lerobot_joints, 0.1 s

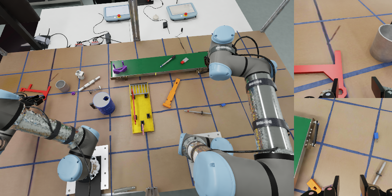R joints 73 -109 113 -105 -101 59, 406 -413 304, 7 -24 -97, -97 -26 -1, 35. L joints -23 -117 -118 -36 38 84, 508 723 66, 73 -32 -61, -30 -94 13, 54. Camera -36 -11 1019, 42 -3 -91, -11 -99 -2
{"right_j1.pos": 73.3, "right_j2.pos": -108.6, "right_j3.pos": 113.4, "right_j4.pos": -104.9, "right_j5.pos": -101.3, "right_j6.pos": 58.7, "right_grip.pos": 39, "left_j1.pos": -22.5, "left_j2.pos": -117.0, "left_j3.pos": -118.0, "left_j4.pos": -35.6, "left_j5.pos": 38.3, "left_j6.pos": 83.6, "left_grip.pos": 61}

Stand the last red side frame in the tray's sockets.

{"right_j1.pos": 73.3, "right_j2.pos": -108.6, "right_j3.pos": 113.4, "right_j4.pos": -104.9, "right_j5.pos": -101.3, "right_j6.pos": 58.7, "right_grip.pos": 39, "left_j1.pos": -16.0, "left_j2.pos": -119.3, "left_j3.pos": -124.2, "left_j4.pos": -23.4, "left_j5.pos": 32.8, "left_j6.pos": 87.9, "left_grip.pos": 62}
